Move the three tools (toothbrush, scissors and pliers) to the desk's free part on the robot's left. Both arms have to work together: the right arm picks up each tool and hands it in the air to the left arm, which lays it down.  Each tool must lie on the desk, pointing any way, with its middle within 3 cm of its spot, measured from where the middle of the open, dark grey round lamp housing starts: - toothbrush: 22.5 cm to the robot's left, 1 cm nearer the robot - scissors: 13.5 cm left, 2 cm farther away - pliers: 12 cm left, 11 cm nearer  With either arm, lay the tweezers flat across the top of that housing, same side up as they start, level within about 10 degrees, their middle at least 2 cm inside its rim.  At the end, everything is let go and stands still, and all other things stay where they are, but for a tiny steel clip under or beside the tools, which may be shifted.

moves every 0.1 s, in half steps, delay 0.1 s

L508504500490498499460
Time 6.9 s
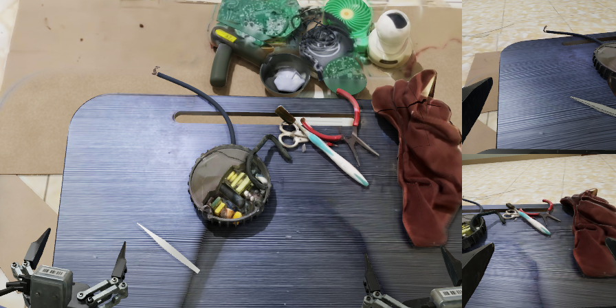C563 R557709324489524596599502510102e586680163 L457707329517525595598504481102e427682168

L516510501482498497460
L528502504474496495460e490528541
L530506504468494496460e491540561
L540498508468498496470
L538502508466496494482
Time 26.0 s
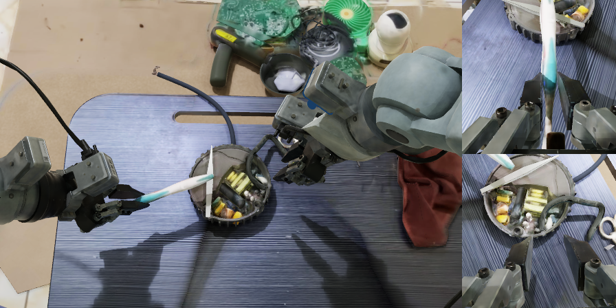C563 R520715353458588521541498591031e600591289 L473721342567569527536502407015e376617263

R539512552500514500500 L472506505498470498490
R530510542500510500500 L478506499498480500490
R534510544502512498500e488504509 L482504499500480500490
R539512554500516498500e487508511 L472504509500468500490
R532508542502510496500 L480506499498480498490
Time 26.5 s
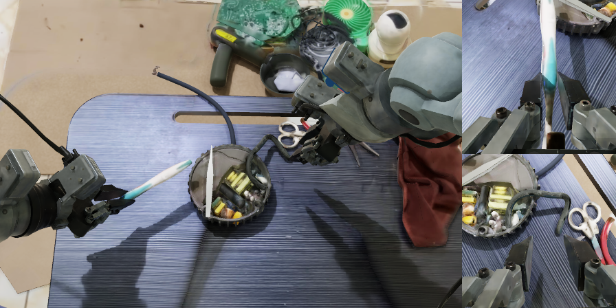C563 R526717362460588524549499587031e599593290 L468721344561569540554502416015e373618256

R534510544502510498500 L484504497500482498490e491514476
R539514552500514498500 L470504510500468500490e488516471
R532510542500512498500 L480504499498478500490
R532508542502512498500 L486502499500480498490
R539512552500514498500 L468504510500468498490
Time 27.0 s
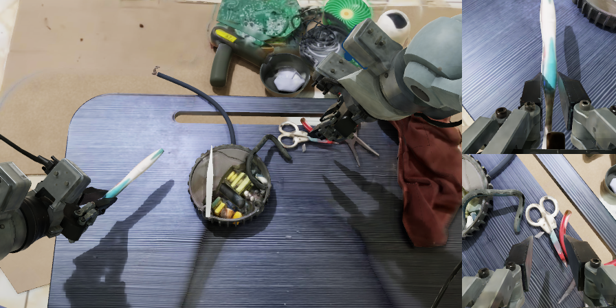C563 R535720373464589529559498581031e597597292 L460723347548569554574502432015e371621250

R532508540500510498500 L480506501498480500490
R532508544502512498500 L480504503500482500490
R537512550502514498500 L464508510500472500490
R532510540502510498500 L474508503500480498490
R528506537500510498500e481508511 L486506501500482498490
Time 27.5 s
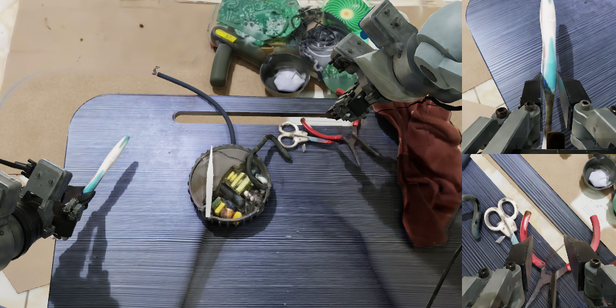C563 R543722383468589532566497575031e595601295 L451725350535569564587501451015e370622249

R526506535500510500500e477508511 L486508503500478500490
R530508536502508498500 L494508500500484500490
R528508531502508498500 L498504500500488498490
R515504517 L498502500500492498490
R513504513500504498500 L502508498
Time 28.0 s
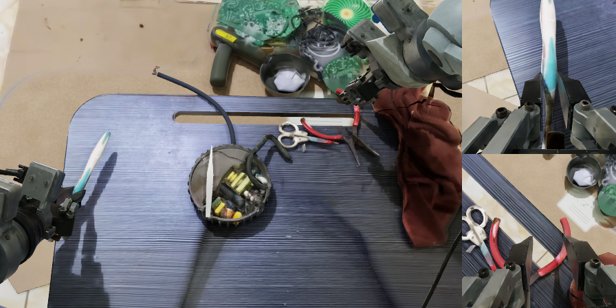C563 R547723390470589534571497571031e591603297 L447727351525569568593501464015e371623250

R513504515 L502514498500498500490
R513504515500504498500 L498516500
R515504515 L496516498500498500490
R513504513500506500500 L494516500500496500490
R513504513e486500505 L496518498
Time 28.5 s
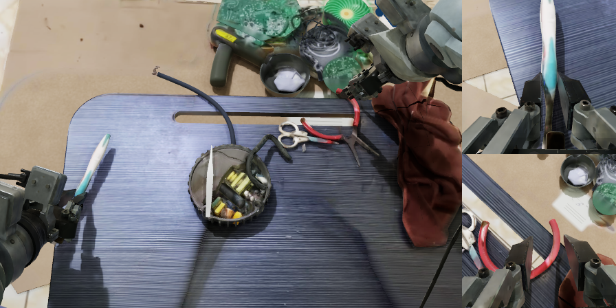C563 R549724393471589534573497569031e590605298 L447730351524568569594501467015e371624251

R511502511e486496505 L500512498
R511500509 L498506498
R506496508
R502498504
R502498504
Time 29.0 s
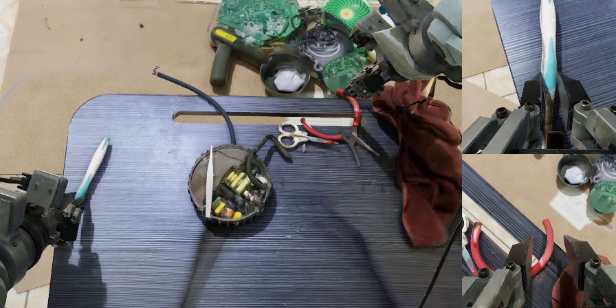C563 R550725394471589534574498568031e588606298 L447732351523569569595501468015e372625252

R502498504
R502498504
R502498504
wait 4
R500520502 L500500500500500500514
R498540502 L500500500500500500511
R498548498 L500500500500500500509
R500542498
R500520502 L500486500
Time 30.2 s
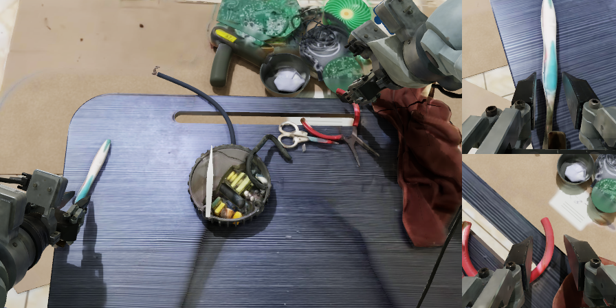C563 R550730395472589535574497568031e587610299 L447732351523569569595501468024e372625252

R500508500 L500476498
L502470498
L504474498
L504478500
L504482500
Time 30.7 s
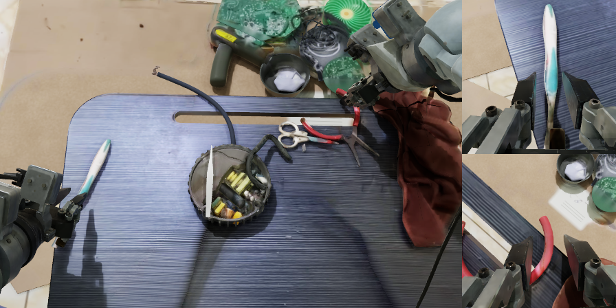C563 R550733395472589535574497567031e586612300 L446727350523569569595501468025e371623250

L504482500
L502482498
L502482500
L502488500
L504494500
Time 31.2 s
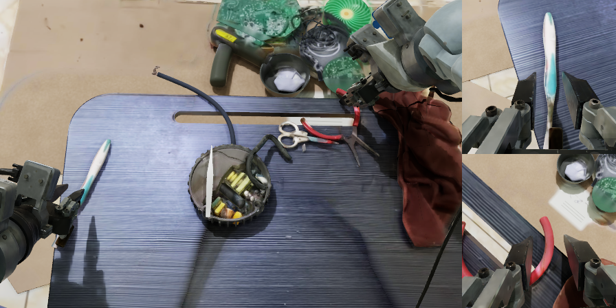C563 R550733395472589535574497567031e586612300 L446724350523569569595501468025e370623248

L504498498
L504498498
L504498500
L502498500
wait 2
R500500500500500498469 L502498500500500500512
R500500500500500498469 L502498500500500500512
R500500500500500500480 L502498500500500500509
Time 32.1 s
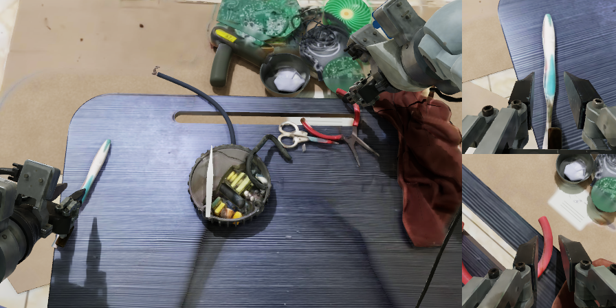C563 R550733395472589535574497567016e586612300 L446724350523569569595501468031e370622248

R500500500500500500491
R500500498500500500491
R500500498500500500491
R500482500 L516496493500510500500
R500464500 L529492488500518500500
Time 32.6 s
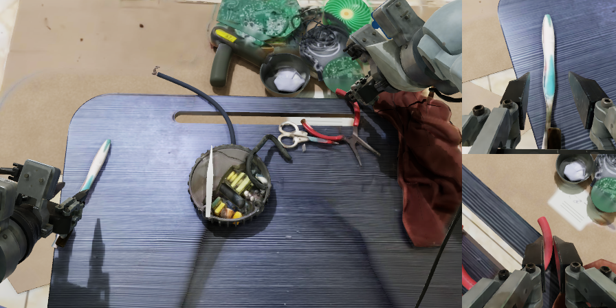C563 R550733395472589535574497567010e586611299 L447723350524569569594501467037e370622248

R493448488 L545488482500528500500
R487444475500502500491 L555488477500536500500
R471456453 L557486475500538500500
R463466442500502502491 L553488477500538500500
R460478432 L551488479500536500500
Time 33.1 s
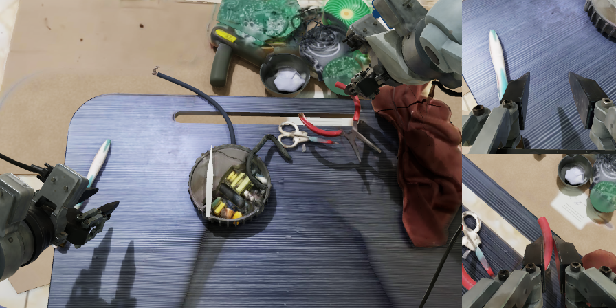C563 R548722390473589537575496566010e591600296 L461720344543568559580501440037e370621247

R460484428498500500491 L551488479498536500500
R460490432 L553488479500538500500
R462494434498500500491 L551488481500536500500e507508520
R465496436 L551488479500536500500e509510524
R463494438498500502491e501470488 L553486481500536500500
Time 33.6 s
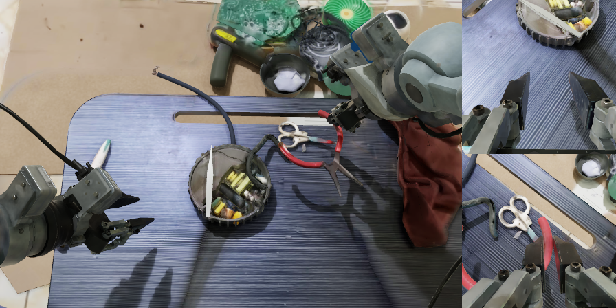C563 R539719375474589537577496564010e596592291 L475716337560569541555501417037e371621252

R463494438e497470490 L553488481500538500500
R467496438500500498491 L555484483502538500500
R465498436498502500491 L553486485502536500500
R465496436 L553486481500536500500
R465494440 L551486481500538502500
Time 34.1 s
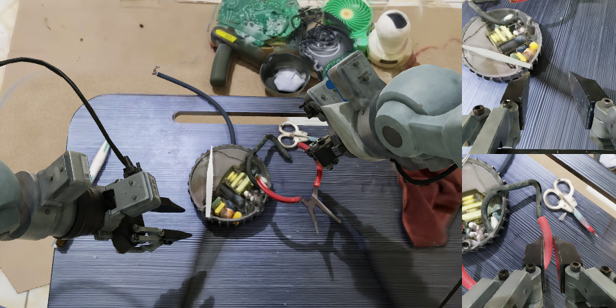C563 R531718360474589537578497562010e597587289 L490713329571568517523501403037e376620263

R465496438500500500491 L551486483502538502500e533508550
R465496438 L553486483502538500500e535510550
R465496436500502500491 L555486481500536498500
R469494448 L545490486500530500500
R474496455e510504497 L534492492500524500500
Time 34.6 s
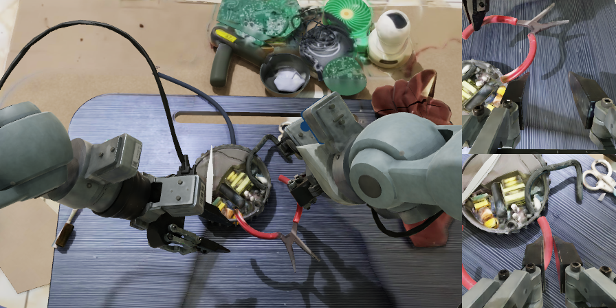C563 R524718347475589538580496560010e597584288 L503709323573568494492501400037e384621275

R487496477e510508497 L522510499500512500500
R493500488 L516526503
L510532499
L508526498
L504520500
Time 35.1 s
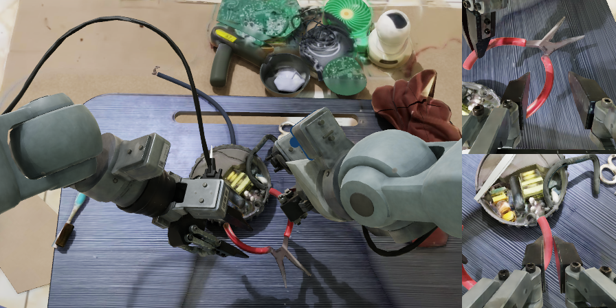C563 R521717342475589538579497561010e598585287 L509712322572568487481501402037e390622281

L504518500
L504518498
L504518498
L504518500
L504516500
